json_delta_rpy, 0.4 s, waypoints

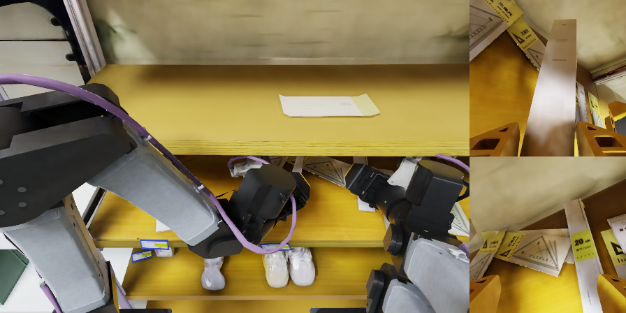R 262 -283 105, 95 -4 -32, -17 -90 -39, 66. L 239 -106 102, 78 -52 -33, -9 -63 77, 37. Camera -155 6 526, 76 1 -65, 0 -100 -1

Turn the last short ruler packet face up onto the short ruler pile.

{"right": {"position": {"x": -11.1, "y": 49.0, "z": -7.1}, "rotation": {"roll": 23.9, "pitch": 4.0, "yaw": -4.0}, "grip": 0.73}, "left": {"position": {"x": -20.5, "y": 17.5, "z": -3.2}, "rotation": {"roll": -15.3, "pitch": 17.9, "yaw": -2.5}, "grip": 0.28}}
